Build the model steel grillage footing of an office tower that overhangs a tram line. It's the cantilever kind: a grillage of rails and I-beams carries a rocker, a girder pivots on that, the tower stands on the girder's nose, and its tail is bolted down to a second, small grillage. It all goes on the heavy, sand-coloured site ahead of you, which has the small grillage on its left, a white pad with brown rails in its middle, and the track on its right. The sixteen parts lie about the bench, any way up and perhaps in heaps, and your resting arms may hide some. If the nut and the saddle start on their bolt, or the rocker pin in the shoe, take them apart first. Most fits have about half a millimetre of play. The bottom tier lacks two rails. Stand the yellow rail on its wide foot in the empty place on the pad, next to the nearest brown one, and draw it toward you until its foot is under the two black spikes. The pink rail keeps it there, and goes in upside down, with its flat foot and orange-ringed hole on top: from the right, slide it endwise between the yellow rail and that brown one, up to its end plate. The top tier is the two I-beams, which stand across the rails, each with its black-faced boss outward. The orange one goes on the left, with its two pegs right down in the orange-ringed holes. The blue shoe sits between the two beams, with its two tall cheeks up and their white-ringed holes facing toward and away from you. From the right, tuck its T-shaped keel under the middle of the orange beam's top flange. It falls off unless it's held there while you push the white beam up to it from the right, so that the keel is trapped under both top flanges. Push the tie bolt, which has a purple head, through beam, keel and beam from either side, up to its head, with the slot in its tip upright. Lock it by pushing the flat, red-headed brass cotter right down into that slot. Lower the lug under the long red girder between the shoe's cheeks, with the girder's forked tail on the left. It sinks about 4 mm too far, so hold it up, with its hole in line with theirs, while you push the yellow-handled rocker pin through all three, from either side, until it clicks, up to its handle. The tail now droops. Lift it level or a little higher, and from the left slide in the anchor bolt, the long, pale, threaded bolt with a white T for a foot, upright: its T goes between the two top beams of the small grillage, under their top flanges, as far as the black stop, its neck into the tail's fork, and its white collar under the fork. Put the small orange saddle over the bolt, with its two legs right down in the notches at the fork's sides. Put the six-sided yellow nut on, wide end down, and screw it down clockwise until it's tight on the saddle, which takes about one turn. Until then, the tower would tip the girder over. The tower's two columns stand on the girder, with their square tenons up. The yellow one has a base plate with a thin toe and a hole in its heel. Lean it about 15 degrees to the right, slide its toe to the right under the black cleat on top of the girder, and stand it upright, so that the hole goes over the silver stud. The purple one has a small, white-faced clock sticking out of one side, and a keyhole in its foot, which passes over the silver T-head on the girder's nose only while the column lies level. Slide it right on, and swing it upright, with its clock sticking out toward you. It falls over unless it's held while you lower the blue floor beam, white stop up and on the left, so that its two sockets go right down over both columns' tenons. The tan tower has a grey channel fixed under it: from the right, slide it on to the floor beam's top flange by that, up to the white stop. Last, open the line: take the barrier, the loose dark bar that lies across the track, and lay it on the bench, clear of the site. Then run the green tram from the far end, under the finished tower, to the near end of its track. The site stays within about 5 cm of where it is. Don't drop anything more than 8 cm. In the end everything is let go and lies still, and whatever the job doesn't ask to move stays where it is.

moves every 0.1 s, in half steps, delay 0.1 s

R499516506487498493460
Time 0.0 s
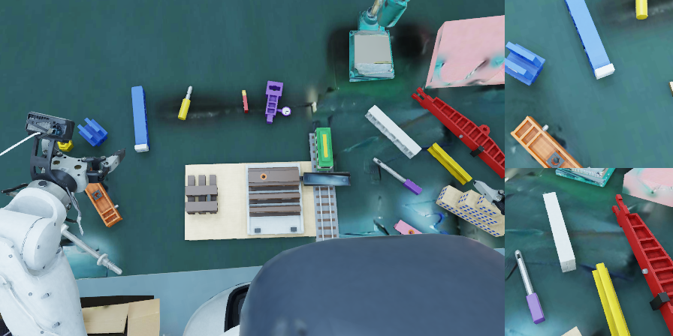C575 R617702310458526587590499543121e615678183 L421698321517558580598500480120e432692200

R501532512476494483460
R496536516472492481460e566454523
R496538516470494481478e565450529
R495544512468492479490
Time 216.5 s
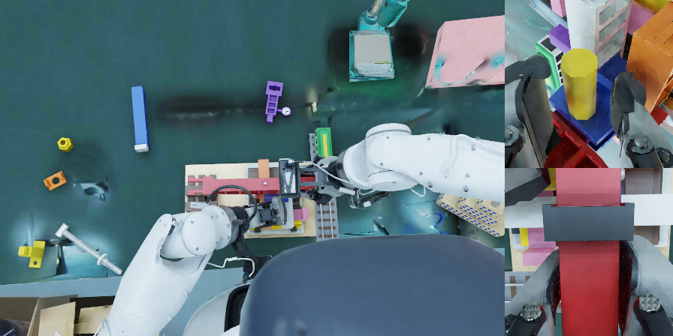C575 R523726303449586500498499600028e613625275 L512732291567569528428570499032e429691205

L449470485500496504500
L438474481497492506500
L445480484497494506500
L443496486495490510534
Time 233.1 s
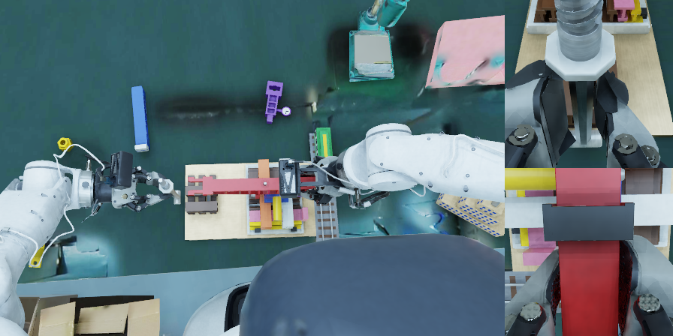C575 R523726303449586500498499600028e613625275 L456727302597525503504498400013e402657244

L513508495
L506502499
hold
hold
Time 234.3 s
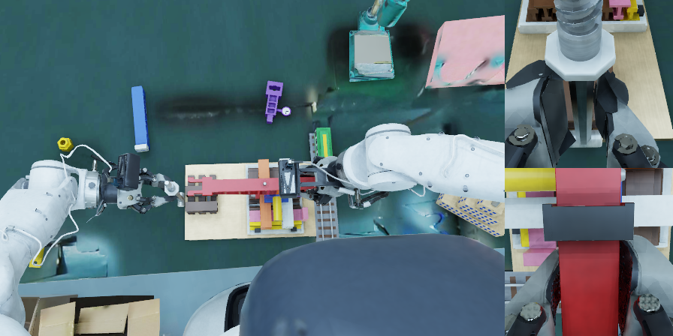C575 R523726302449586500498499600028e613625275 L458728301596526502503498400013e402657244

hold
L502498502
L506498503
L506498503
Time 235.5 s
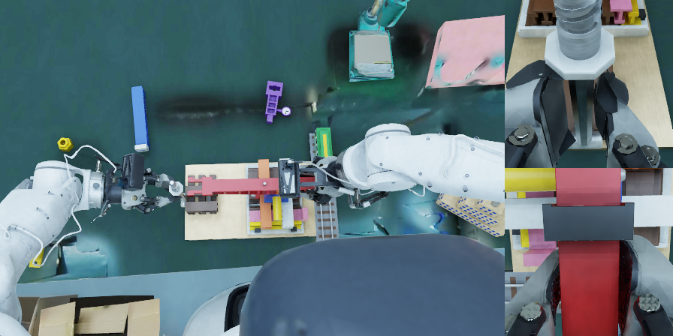C575 R523726302449586500498499600028e613625275 L461728301596527503503498400013e402655245

L506498501
L504498500
L504498500
L504498500
L504498500
L504498500
L504500500
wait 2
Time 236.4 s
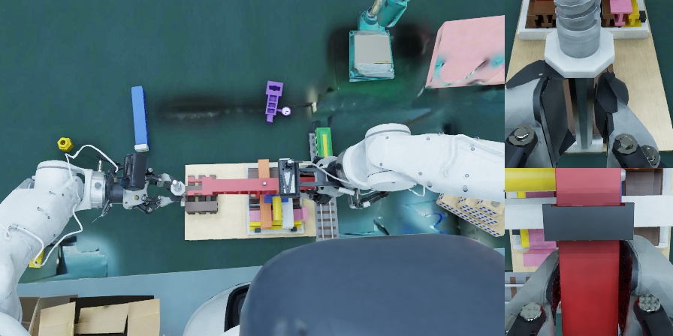C575 R523726302449586500498499600028e613625275 L461728301596526502503499400013e402655245

hold
hold
R500500502 L504500500
L508500501500500498490
L512498499501500494490
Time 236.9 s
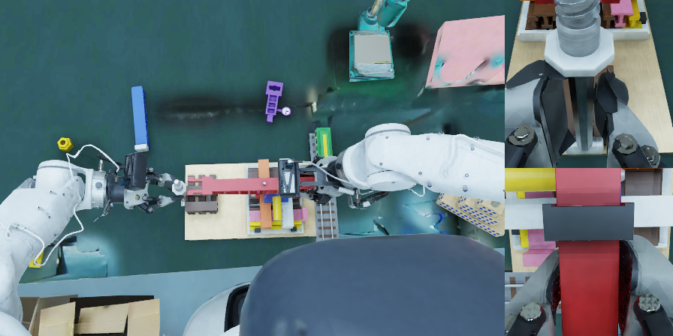C575 R523726303449586500498499600028e613625275 L462728301597526502503498400013e402656246

L514500499501500494490
L512502499500500496490
L508502501500498496490
L508502501
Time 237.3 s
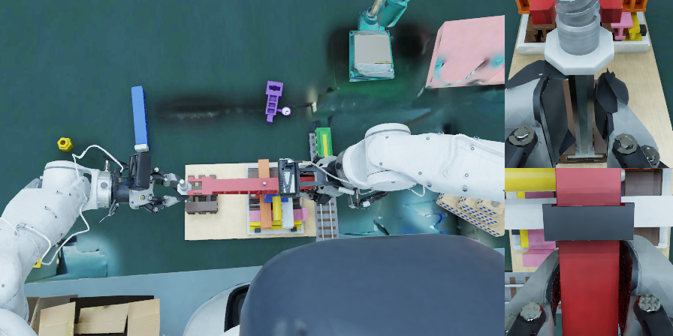C575 R523726303449586500498499600028e613625275 L465728301597522502502499400013e404657246

L508502499
L508502499
L506502499
L506502499e503494508
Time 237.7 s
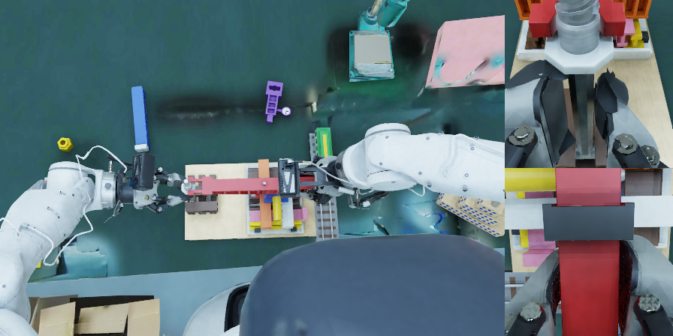C575 R523726303449586500498499600028e613625275 L467728301598521503503499400013e404657246

L508504499e503494508
L510504499
L514502499
L516502498
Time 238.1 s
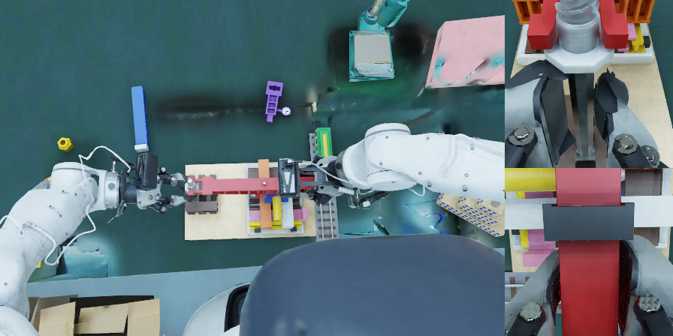C575 R523726303449586500498499600028e613625275 L469728301598521503503499400013e404657247

L516502498
L508502499
L504502498
L504502498
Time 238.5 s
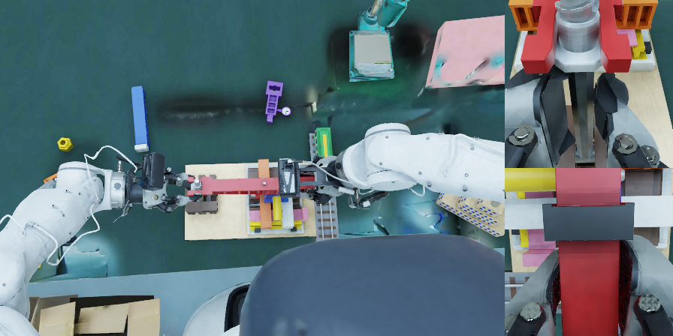C575 R523726303449586500498499600028e613625275 L471728301598521503503499400013e404656247

L506502499
L508502499
L508502499
L508500499
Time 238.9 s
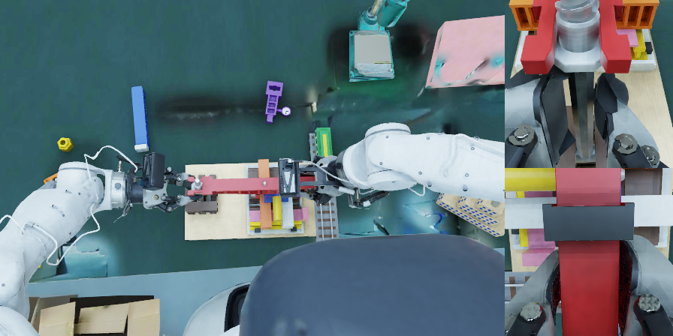C575 R523726303449586500498499600028e613625275 L472728301598522503504499400013e404656247

L508500499e503492510
L508498499e503492510
L506500497
L506502499
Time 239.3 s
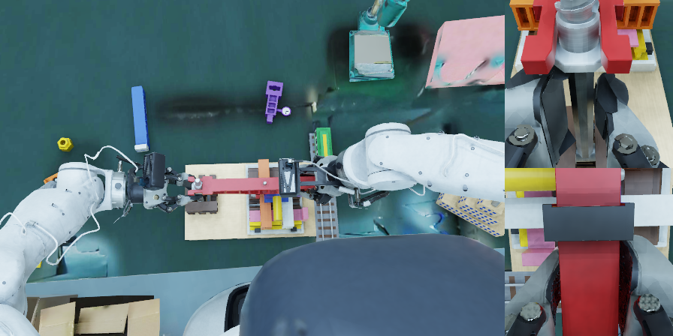C575 R523726303449586500498499600028e613625275 L472728301598522503504498400013e404655248

L506502499
L506504499
L506504499
L506506499
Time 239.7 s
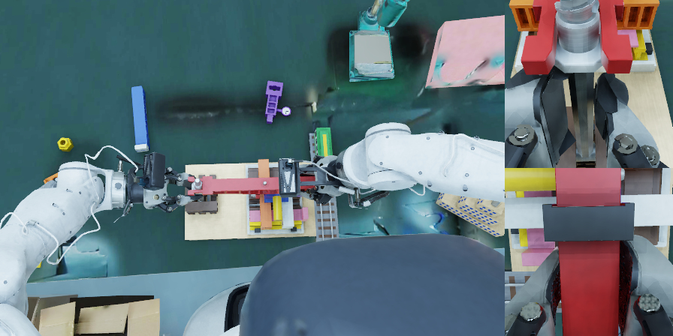C575 R523726303449586500498499600028e613625275 L472728301598521503504499400013e404655248

L504504498
L502502498
L502502498
L502502498
L502502498
L502502498
L502502498
L502502498
L502502498
L502502498
L502502498
L502502498
L502502498
L502502498
L502502498
L504502498500502498490
L504502498
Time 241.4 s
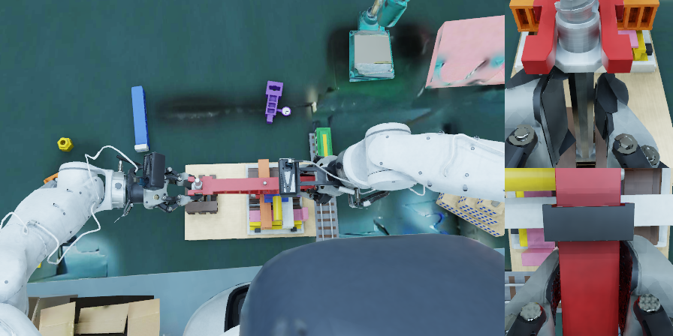C575 R523726303449586500498499600028e613625275 L472728301598521503503499400013e405656248

L504502498500502496490
L504500498
L504500498500500496490
L504500498
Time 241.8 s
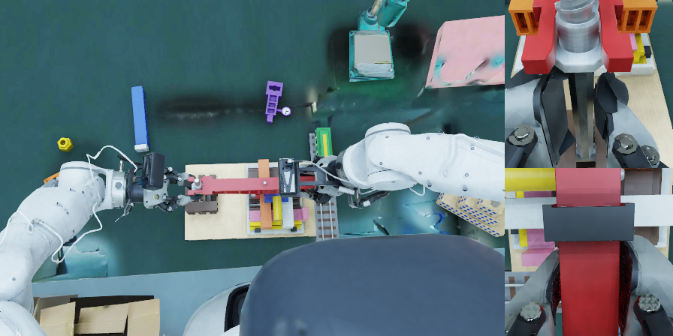C575 R523726303449586500498499600028e613625275 L472728301598519502503499400013e406657249

L504500498500502496490
L504500498503502494490
hold
L502500498500500496490
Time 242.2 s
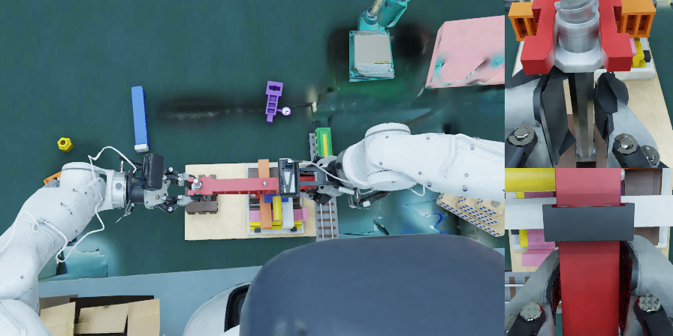C575 R523726303449586500498499600028e613625275 L472727301599516502502499400013e408658249

L502498500
hold
hold
L502502498
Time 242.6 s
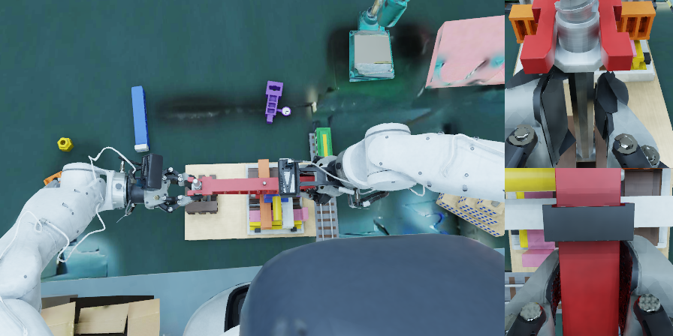C575 R523726303449586500498499600028e613625275 L472727301599514502502499400013e408659250

L502504498
L502506500
L502506500
L502506498
L500504498
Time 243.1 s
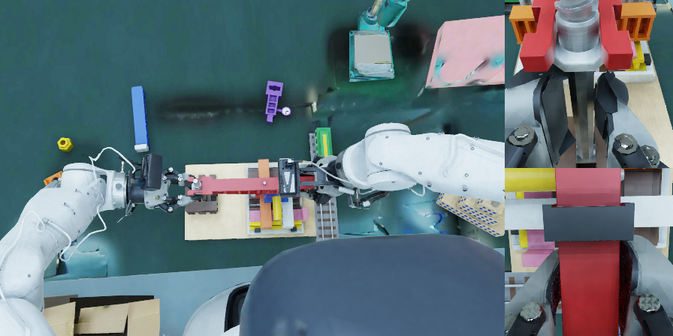C575 R523726303449586500498499600028e613625275 L472727301599513502502499400013e409659250

L500502498
hold
hold
hold
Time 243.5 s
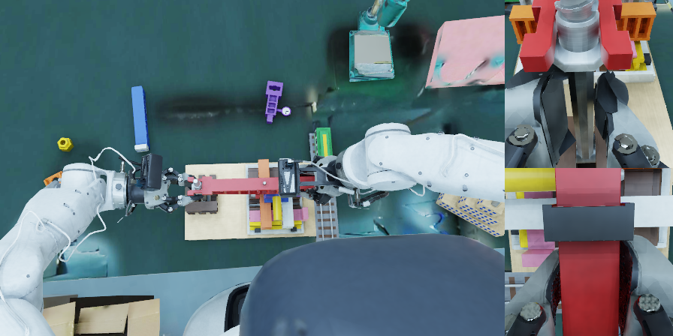C575 R523726303449586500498499600028e613625275 L472727301599514502502499400013e409659250

hold
R500500500500500500518
R500500500500500500518
R500500500500500500515
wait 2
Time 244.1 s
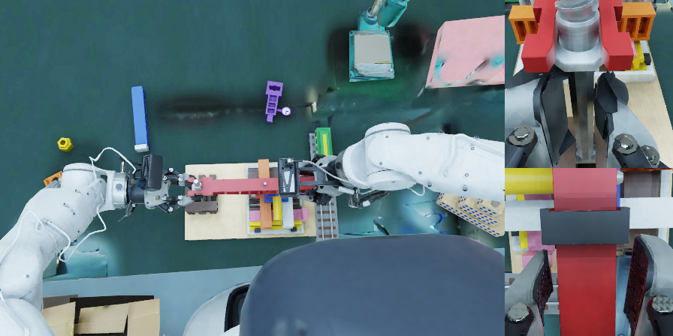C575 R522726303449586500498499600045e613625275 L473727301599514502502500400013e409659250

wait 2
L498502500500500500515
L498502500500500500515
L498500502500500500512
L498498502
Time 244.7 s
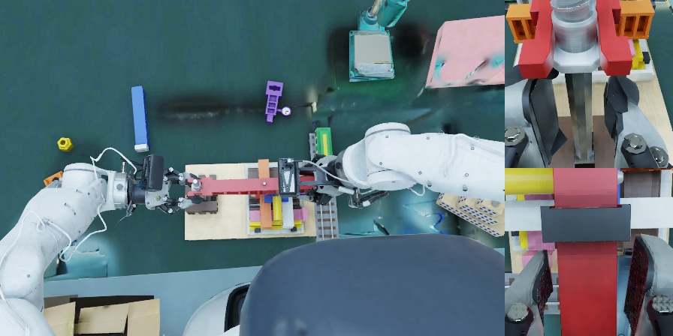C575 R522726303449586500498499600045e613625275 L473728301599515501501500400026e409659250

L498496502
L498496504
L496496504
L496496504
L496496504
L496496504
L498496504
L498496504
L498496504
L498496504
L496496504
L496496504
L498496502
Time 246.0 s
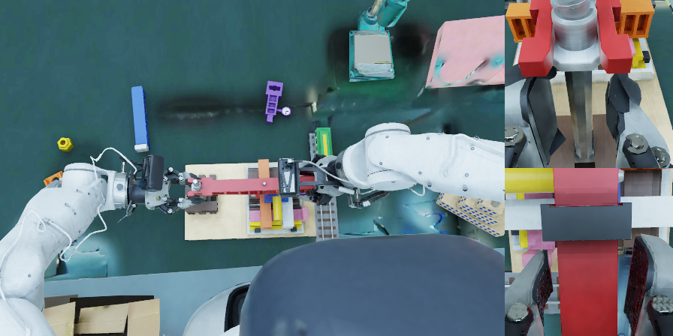C575 R523726303449586500498499600045e613625275 L473728301599515501501500400027e409659250

L498496502
L498496502
L498496502
L498496504
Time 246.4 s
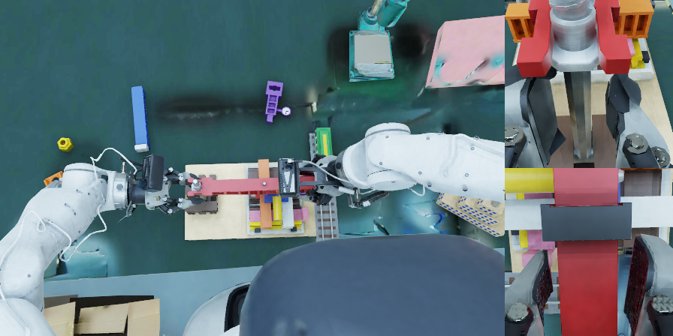C575 R523726303449586500498499600045e613625275 L473728301599515501501500400027e409659250

L498496504
L498496504
R506488501 L477494504
R514476501 L455492503
R518464500 L440488514504492498500
R520460500 L435482525508484497500
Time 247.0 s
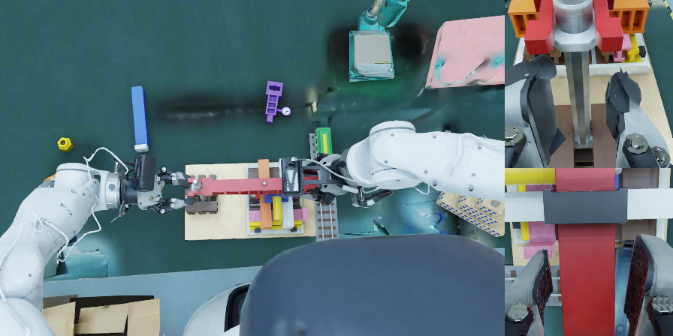C575 R525722303449586500498499600045e616623273 L466727302599513503502501400027e408659249

R520446500 L454480539513474495540
R520432500 L473480549515466494540
R508454503e524492478 L483478550513464491536
R498480504e511504491 L478478552511464493517
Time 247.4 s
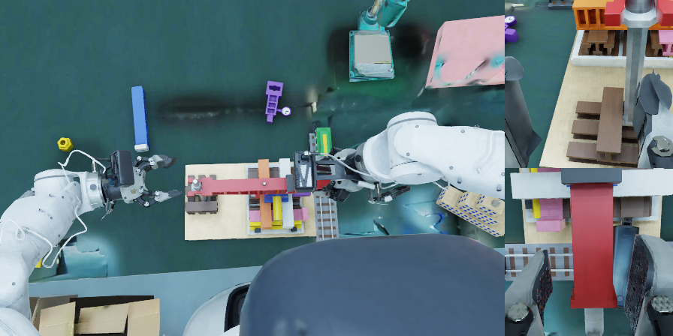C575 R529712303449586500499499600045e620619269 L459723312596509526525510404069e403658244

R496496498 L472480551509464495507
R498498498 L468480551508462497500e476504461
L463482548506462497500e478504459
R498498498 L457480550505460494500
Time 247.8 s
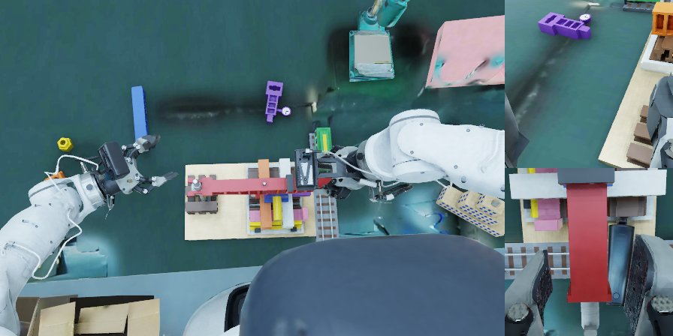C575 R529712303449586500499499600045e621620268 L454720322587505549547515413076e399658239

R496496498 L451488545500462498500
R496496498 L447490541498462498500
R498498500 L442492536498462498500
L440496532496464500500
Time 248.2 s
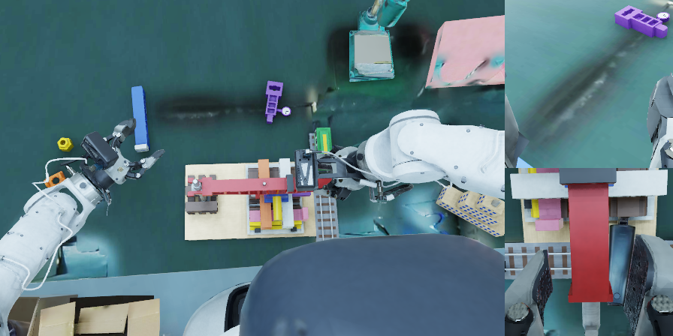C575 R529712303449586500498499600045e621620268 L443718332569504572571514431076e396658233

L437500528492464499500
R498496500 L435500523492462499500
R498496500 L434506517490464499500
L432508511488464497500
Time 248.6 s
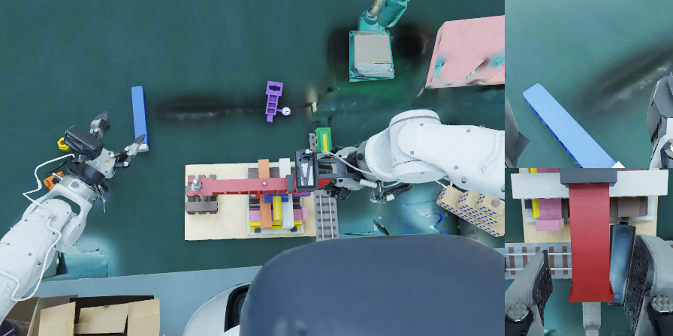C575 R529712303449586500498499600045e621620268 L428719339544510589589510455076e393656228

R496498500 L431510505488464497500e489498471
R498498500 L434514499486466499500e491498471
R498498500 L430518495484466496500
L433518489484466496500
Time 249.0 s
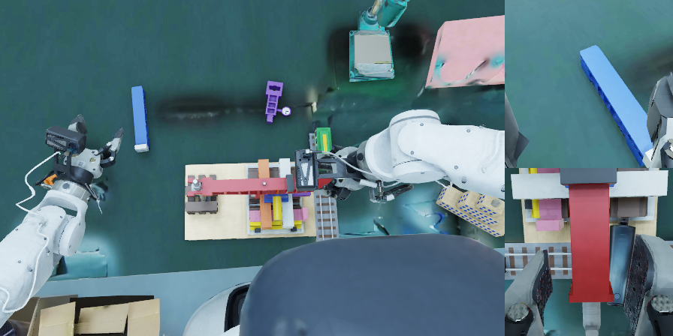C575 R529712303449586500498499600045e621620268 L413723340519520596598505479076e390655223

L436522481482468496500
L440524476480468496500
L441526470480468496500
L445526466481470494500
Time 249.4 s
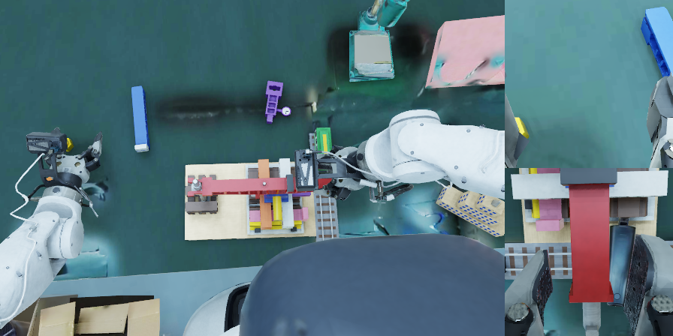C575 R529712303449586500498499600045e621620268 L401728336499532595600502501076e389652220

L448528458479470494500
L452528455479472494500
L475514473488484497500
L477514469488484497500
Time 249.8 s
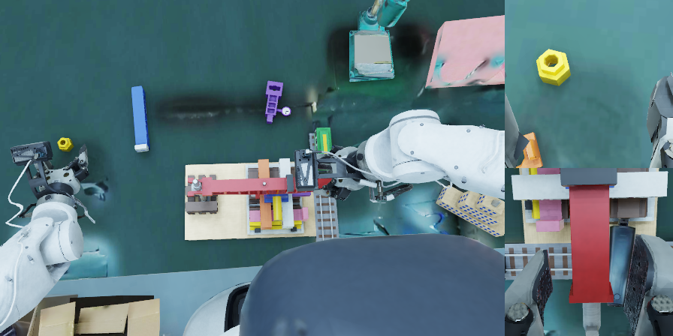C575 R529712303449586500498499600045e621620268 L391734328482546587598500521076e387650217

L469524452481476492500
L477518465486484495500e498498484
L485512468488486497500e498500484
L482520458485482494500
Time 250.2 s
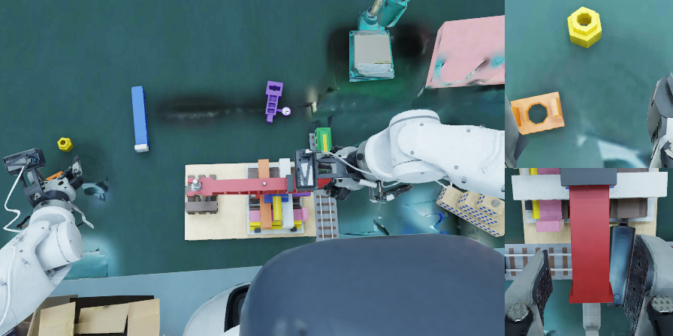C575 R529712303449586500498499600045e621620268 L386739320473556578594499533076e386649215

L484518460485484494500
L490506479492492497500
L494504483494494497500
L492508477492490497500
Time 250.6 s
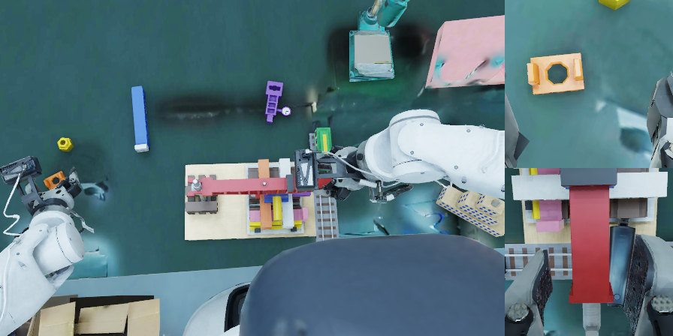C575 R529712303449586500498499600045e621620268 L384742313468565569590499543076e386648213

L492506479492492497500
L496504483494494497500
L491502487496494498500
L495502487496496498500
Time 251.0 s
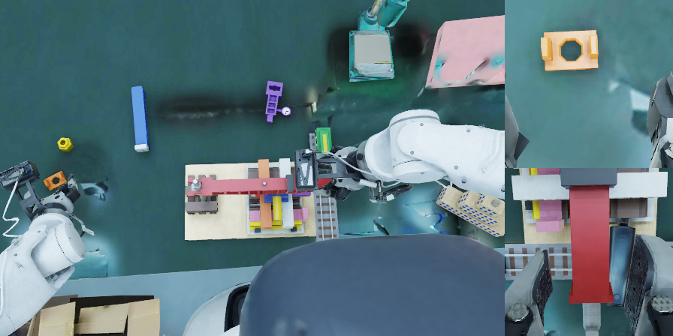C575 R529712303449586500498499600045e621620268 L383744309466569564588500547076e385647213

L493502487496496500500
L495504487496494500500
L495504489496494498500
L498500496
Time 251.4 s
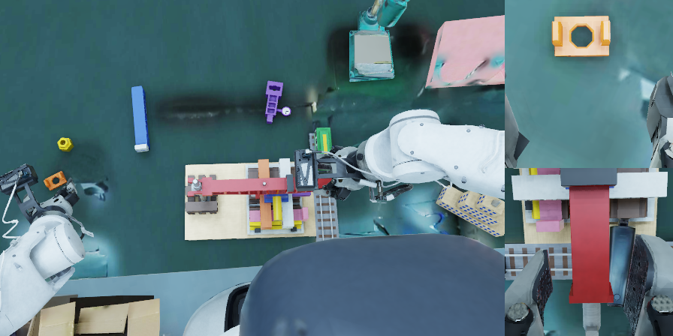C575 R529712303449586500498499600045e621620268 L383745307465571561586500550076e385646212

L496498500
L496498500
L496498500
L496498500
L496498500
L496498500
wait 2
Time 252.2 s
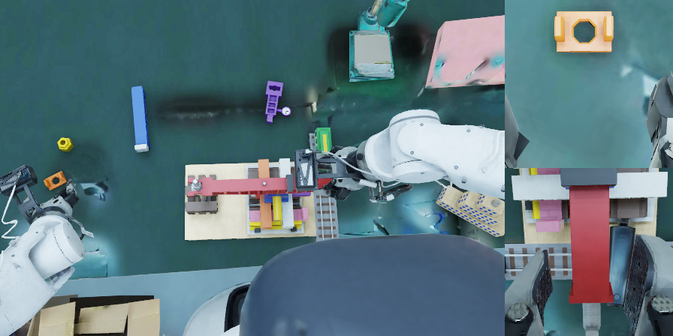C575 R529712303449586500498499600045e621620268 L382745306464571560586500551076e385647212

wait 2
L493514513500502500500
L485528525500504500500
L488522519
L488518515
L490520517
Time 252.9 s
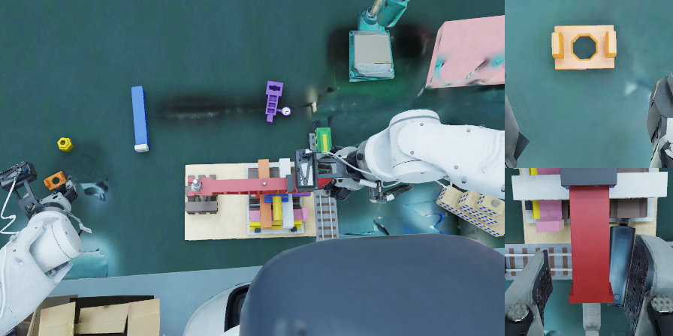C575 R529712303449586500498499600045e621620268 L380749310466571561587500549076e387650215

L492520517
L492516515
L495510510
L495508506
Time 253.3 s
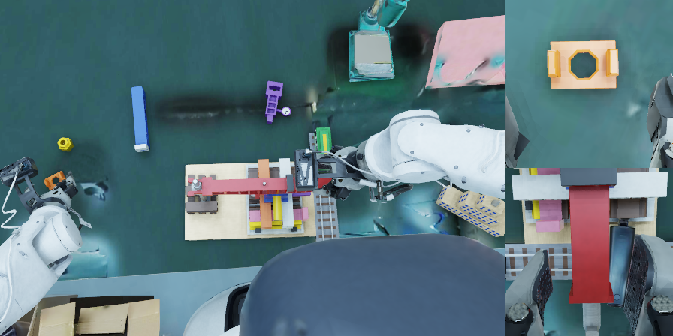C575 R529712303449586500498499600045e621620268 L378752313465571561587500549076e388653217

L497510508
L497512510
L497510508
L497508506
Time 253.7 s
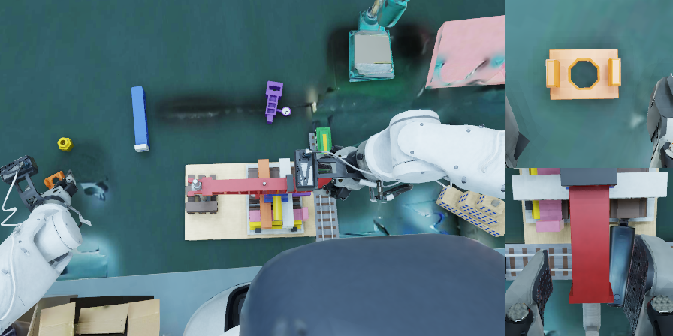C575 R529712303449586500498499600045e621620268 L378754314465571561587500549076e389654218

L497508508
L499504506
hold
L500500500500502500460
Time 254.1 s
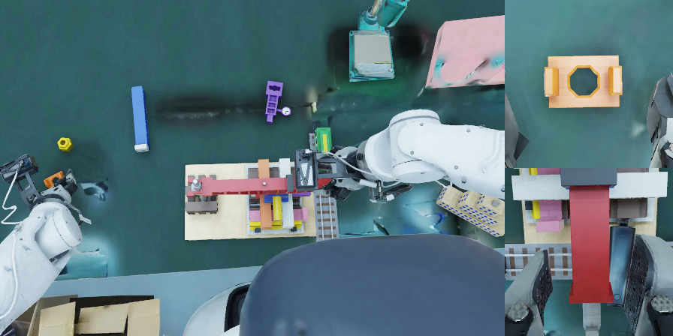C575 R529712303449586500498499600045e621620268 L377755315465571561587500549076e390655219

L500502500500502500460
L498502500500500502460
L498502500500500502460
L500502500500500500460
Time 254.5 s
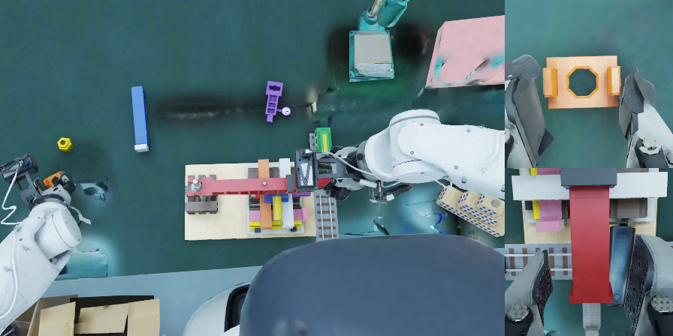C575 R529712303449586500498499600045e621620268 L377755316466571562587500549043e390655219

L500502498500500500460
L500502498500500500460
hold
hold
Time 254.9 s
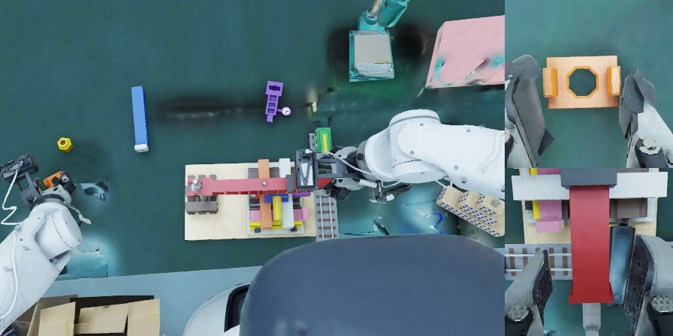C575 R529712303449586500498499600045e621620268 L377755316466571562587500549043e389655218

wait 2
R474496515507494513531 L502484496
R447492531514488524531 L503466494
R463498524508492517519 L502470500
R463498522508492517500 L510460501498500496490
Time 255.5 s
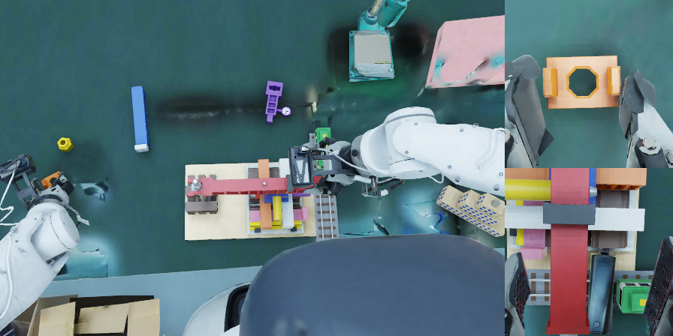C575 R521710307439579502493492599075e619622270 L377751315466571562587500549043e388652217

R448494533512490523500 L520442500497500492490
R463496524508494517500 L513448507
R463498524508492517500e487532511 L525466509497498486490
R448494533511488525500 L539474508491496471490
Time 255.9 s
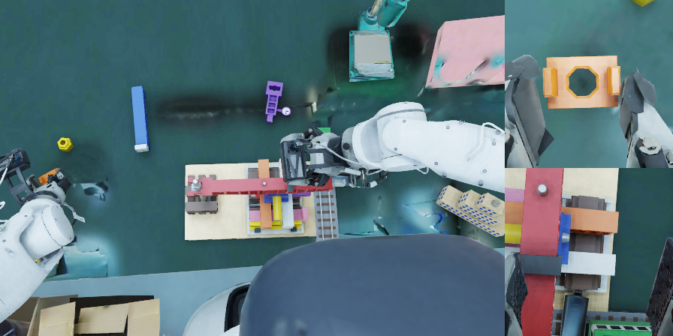C575 R512708312428569503488483598075e616627273 L382744313471576558587495550043e385646215

R461498524508494517500 L527472515496498479490
R463500524508494517500 L527474515498498482490
R448492533511490525500 L543480511493496471490
R465500526508494515500 L529478513496498479490
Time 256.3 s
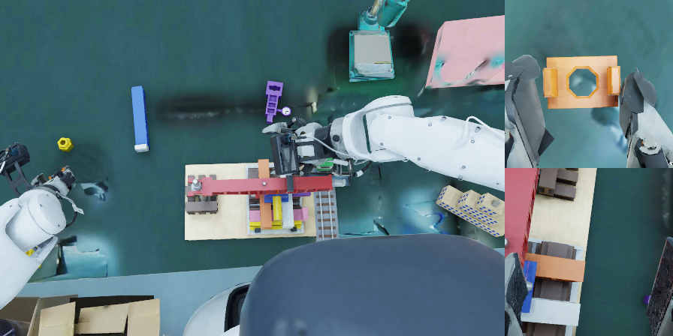C575 R502706318417555502484473595075e611633276 L389740315485583553583481553043e385644215

R463502526508492515500 L529478515496498481490
R448494535513488526500 L541480510491496473490
R463500526508494517500e469538511 L529480515496498481490
R463502526508494517500e465540508 L527480515496498479490
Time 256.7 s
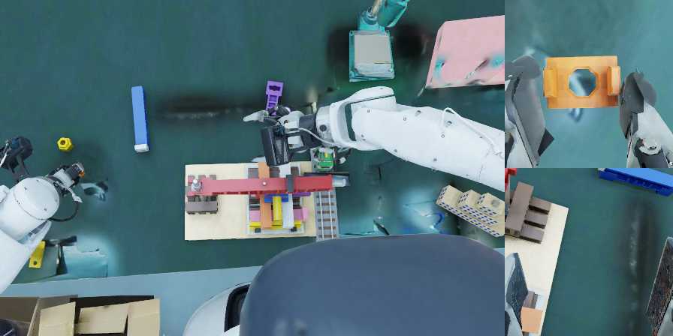C575 R494705322410545500482465592075e604638279 L395737316496587549579473555043e384643216

R447496531511490525500 L543480511493496471490
R459502524508494517500 L527480515496496481490
R458510516505498509500 L527482513496498481490
R442512516505498509500 L539482512493496473490e505516507
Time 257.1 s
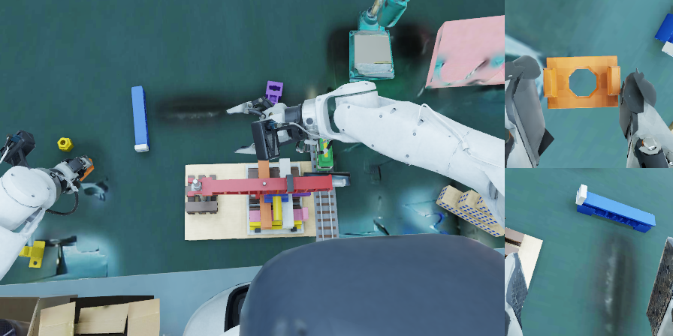C575 R484704327405532498483456588075e594645281 L403734317511589544571462559043e385643218

R451510507503496506500 L529482513496498479490e506516505
R481508504 L531484509494496477490
R501504506 L543482509489494469490
R502504502 L551476515490496465490
